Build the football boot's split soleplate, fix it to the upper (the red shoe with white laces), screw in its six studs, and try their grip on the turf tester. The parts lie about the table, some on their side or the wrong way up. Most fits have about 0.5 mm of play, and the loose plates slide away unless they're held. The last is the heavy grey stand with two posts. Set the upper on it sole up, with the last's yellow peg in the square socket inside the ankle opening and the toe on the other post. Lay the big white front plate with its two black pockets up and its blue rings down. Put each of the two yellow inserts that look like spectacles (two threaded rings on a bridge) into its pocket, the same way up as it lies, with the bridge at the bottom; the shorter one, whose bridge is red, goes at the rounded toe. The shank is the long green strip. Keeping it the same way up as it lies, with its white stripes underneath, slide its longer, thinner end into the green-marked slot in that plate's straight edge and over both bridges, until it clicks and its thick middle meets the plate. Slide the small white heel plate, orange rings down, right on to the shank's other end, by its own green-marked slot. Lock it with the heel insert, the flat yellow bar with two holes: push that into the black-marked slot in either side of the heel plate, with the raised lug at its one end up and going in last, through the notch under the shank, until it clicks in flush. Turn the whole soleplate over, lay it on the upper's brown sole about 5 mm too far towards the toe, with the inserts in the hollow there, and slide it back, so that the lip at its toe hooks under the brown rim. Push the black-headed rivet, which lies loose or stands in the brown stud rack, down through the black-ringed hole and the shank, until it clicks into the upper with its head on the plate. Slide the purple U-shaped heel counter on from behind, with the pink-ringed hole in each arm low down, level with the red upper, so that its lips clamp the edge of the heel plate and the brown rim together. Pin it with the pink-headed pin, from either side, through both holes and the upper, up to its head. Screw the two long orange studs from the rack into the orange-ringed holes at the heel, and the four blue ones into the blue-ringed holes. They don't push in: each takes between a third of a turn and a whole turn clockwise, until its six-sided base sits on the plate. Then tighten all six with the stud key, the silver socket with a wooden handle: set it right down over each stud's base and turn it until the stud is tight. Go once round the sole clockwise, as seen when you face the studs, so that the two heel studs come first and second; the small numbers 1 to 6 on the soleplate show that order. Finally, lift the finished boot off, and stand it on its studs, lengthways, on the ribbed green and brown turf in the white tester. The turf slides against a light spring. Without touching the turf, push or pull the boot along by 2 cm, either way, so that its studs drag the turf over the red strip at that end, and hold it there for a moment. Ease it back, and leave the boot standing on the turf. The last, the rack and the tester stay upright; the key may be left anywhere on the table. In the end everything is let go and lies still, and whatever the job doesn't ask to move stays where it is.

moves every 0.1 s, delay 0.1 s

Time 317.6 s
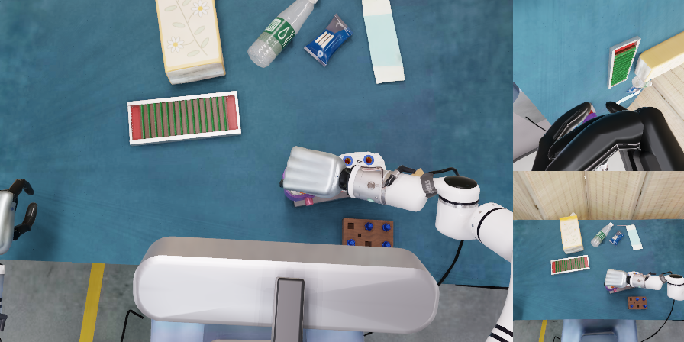C579 R522751289495594465404505526014e587652248 L395736283563567540495453588016e377666214

R499501503497500483491
R499502503497499484491
R499501502499499491491
R498501502501499497491
R498502500
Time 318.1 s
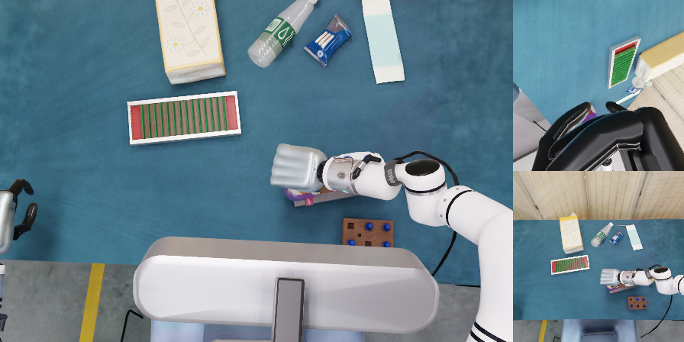C579 R521751290515591461407527526014e576642252 L395736283563567540495453588016e377666214

R497502500
R498502500502500507491
R499502499504500515491
R502502499503501519491
R502502499503501520491
